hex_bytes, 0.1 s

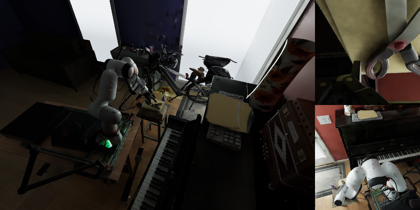R -35 1045 1083, 58 75 -33, 50 0 87, 70. Camera 1102, 0 70 71, 100 0 0

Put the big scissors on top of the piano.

80380080480080080033C
